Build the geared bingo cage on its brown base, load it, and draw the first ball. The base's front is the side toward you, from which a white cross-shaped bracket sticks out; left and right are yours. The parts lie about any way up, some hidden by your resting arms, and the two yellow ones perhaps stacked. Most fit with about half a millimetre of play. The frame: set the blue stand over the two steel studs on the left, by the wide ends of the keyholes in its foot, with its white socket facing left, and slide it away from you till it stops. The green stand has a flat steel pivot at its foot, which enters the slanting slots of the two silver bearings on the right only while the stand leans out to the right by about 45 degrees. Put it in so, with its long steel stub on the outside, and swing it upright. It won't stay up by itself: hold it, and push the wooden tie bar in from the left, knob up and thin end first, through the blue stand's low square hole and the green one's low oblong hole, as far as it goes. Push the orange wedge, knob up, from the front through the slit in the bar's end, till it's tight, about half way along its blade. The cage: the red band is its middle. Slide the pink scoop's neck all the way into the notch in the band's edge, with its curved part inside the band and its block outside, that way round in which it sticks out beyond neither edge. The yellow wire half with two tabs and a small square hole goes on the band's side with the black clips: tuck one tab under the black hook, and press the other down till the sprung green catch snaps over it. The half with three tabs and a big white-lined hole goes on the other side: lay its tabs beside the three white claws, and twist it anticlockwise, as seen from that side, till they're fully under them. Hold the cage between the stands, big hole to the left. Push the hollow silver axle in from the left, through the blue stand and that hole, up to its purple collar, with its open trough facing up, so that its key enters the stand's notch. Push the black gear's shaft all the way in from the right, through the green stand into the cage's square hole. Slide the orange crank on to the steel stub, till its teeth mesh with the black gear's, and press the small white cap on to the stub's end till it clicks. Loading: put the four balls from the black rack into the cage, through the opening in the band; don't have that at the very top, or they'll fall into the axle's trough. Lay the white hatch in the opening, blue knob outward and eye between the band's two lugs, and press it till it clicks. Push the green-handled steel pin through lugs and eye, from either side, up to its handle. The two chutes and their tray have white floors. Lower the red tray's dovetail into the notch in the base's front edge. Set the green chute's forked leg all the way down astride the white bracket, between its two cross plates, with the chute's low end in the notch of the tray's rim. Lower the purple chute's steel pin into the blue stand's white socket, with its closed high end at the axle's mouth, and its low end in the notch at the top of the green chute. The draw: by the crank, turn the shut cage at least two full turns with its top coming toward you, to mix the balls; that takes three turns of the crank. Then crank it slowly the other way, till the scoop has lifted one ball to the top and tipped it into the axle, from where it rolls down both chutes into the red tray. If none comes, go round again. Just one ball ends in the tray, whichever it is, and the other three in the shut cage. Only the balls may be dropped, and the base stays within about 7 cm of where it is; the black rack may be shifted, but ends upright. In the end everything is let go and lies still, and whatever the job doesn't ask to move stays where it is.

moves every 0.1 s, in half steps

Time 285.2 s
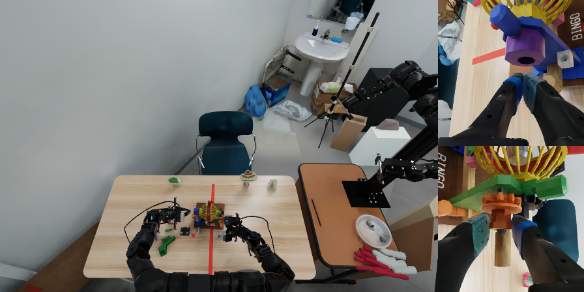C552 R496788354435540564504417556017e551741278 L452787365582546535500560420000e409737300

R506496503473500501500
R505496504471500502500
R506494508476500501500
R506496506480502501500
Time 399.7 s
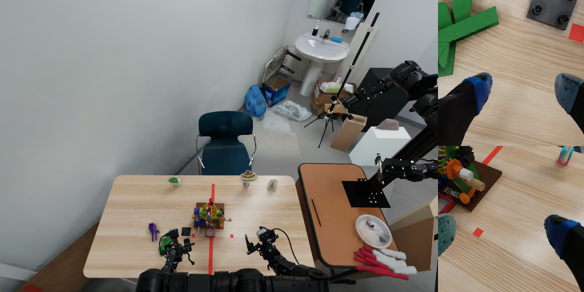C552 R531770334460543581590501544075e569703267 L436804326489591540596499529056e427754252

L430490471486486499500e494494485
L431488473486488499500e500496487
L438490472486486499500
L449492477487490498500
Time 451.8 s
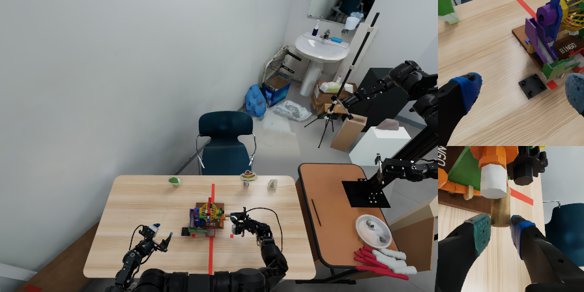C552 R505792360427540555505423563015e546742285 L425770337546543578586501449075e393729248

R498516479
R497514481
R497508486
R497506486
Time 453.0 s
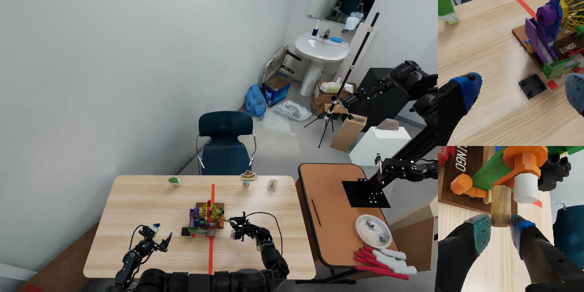C552 R504795355426541554504423564015e547743283 L425770337546543578586501449075e393729248

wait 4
R501500502
R501500506500498500490
R501496515
R501492524
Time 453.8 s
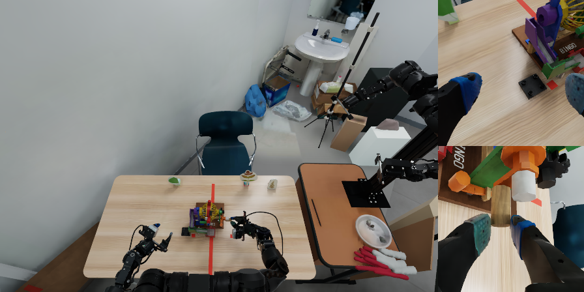C552 R505795356426541554505424564015e546743284 L425770337546543578586501449075e393729248

R499486523
R498484522
R497480520
R497478520
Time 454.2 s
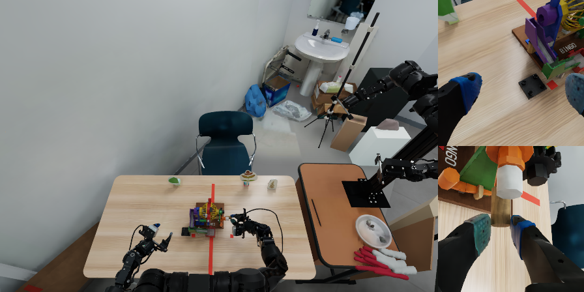C552 R505793359426542553504424565015e546742286 L425770337546543578586501449075e393729248

R498474517
R499472516
R499472512
R498468510
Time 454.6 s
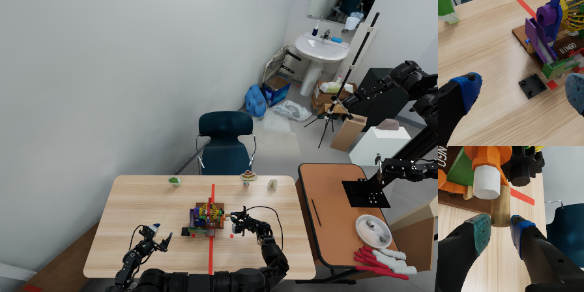C552 R505790361427542554504424565015e547741286 L425770337546543578586501449075e393729248

R499470503
R499474498
R498478496
R499480494
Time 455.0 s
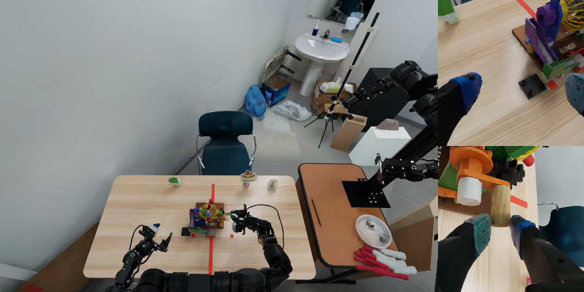C552 R505785360426541553504423564015e550740284 L425770337546543578586501449075e393729248

R497482490
R498484488
R497488486
R498490483
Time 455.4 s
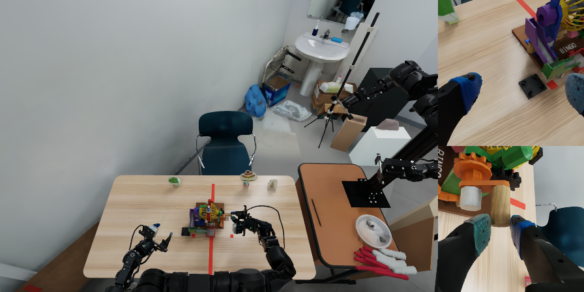C552 R505782358426541553504423564015e552739281 L425770337546543578586501449075e393729248

R497492481
R497494481
R497498481
R499502480
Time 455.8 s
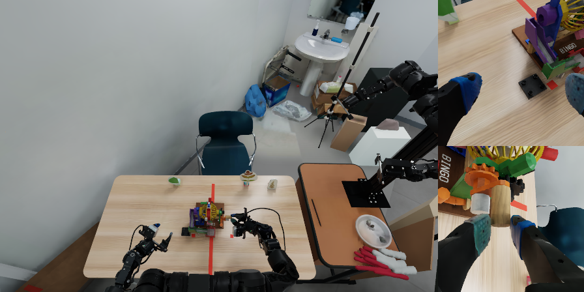C552 R505781354426541553504423564015e554738278 L425770337546543578586501449075e393729248

R499506480
R499508480
R497512481
R498514483
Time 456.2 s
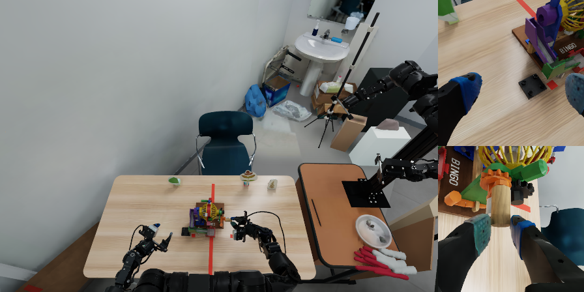C552 R504783351426540553505423564015e555738276 L425770337546543578586501449075e393729248

R500516487
R499516489
R497520490
R497524490
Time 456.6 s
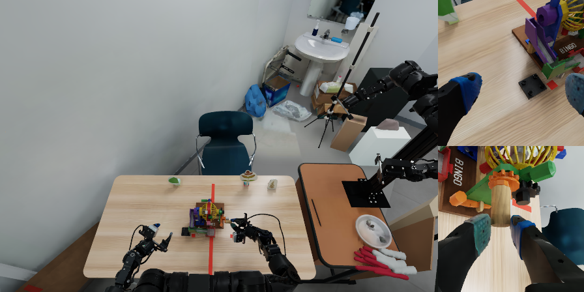C552 R504785349426539554505423563015e554738275 L425770337546543578586501449075e393729248

R499528494
R500524500
R500520504
R499516507
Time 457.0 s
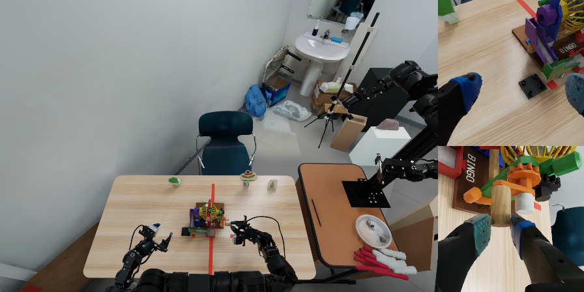C552 R505790348426541553505424565015e552740275 L425770337546543578586501449075e393729248

R498514513
R499516514
R500514518
R499510519
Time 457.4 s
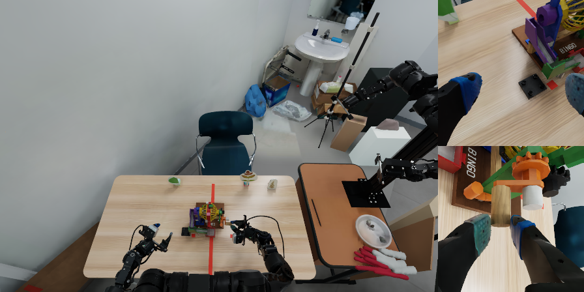C552 R505793350426541553505424565015e550742278 L425770337546543578586501449075e393729248

R500508521
R501506522
R499504523
R499500523
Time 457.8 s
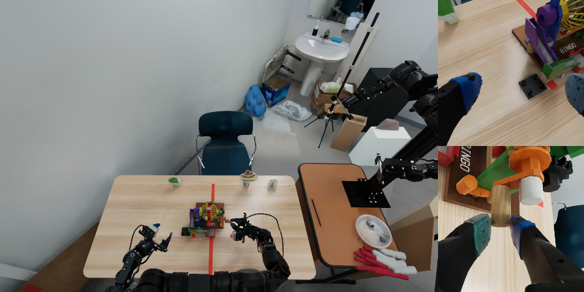C552 R505795354426540554505424564015e547743282 L425770337546543578586501449075e393729248

R499498523
R500494525
R500490525
R499488523
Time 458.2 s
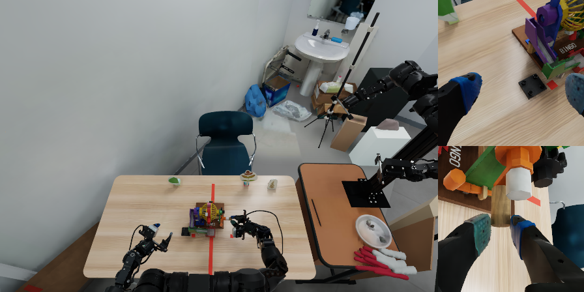C552 R505794358426541554505424564015e546743285 L425770337546543578586501449075e393729248

R500484521
R499482519
R498478517
R498476517
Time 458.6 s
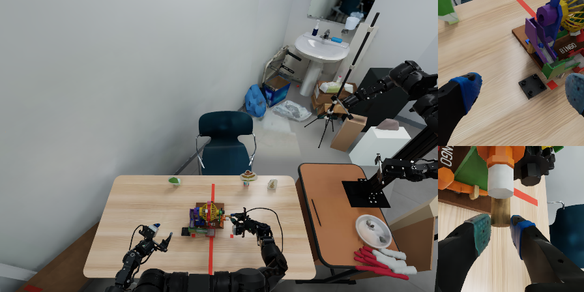C552 R505792360426541553504424565015e546742286 L425770337546543578586501449075e393729248

R499474514
R499472512
R499472507
R498472505
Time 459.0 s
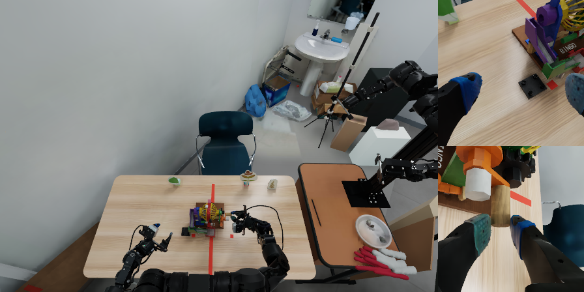C552 R505788361426541553504424564015e548741286 L425770337546543578586501449075e393729248

R497476499
R498478496
R497480490
R499482489
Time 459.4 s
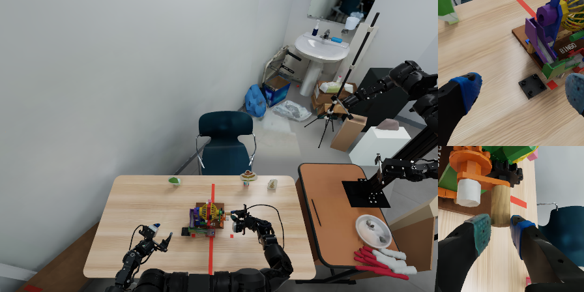C552 R505784360426541553504423564015e550740284 L425770337546543578586501449075e393729248

R498484488
R497486486
R498490483
R497492481
